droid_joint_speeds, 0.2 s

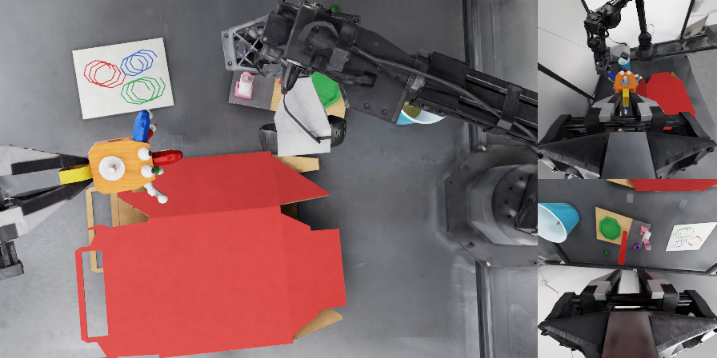R joints -20 11 -11 -16 84 -115, 205 -74 223, 27 -1 -96, -10 99 -4, 31. L joints -6 -41 30 28 43 -14, 37 137 368, 24 -85 -47, -96 -13 -26, 12. Camera 1 -9 867, 6 -7 -100, -2 -100 7

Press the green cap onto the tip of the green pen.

[-0.45, -0.02, 0.00, 0.26, -0.02, -0.53, 0.43, 0.01, 0.09, -0.04, -0.02, 0.00, 0.03, 1.00]
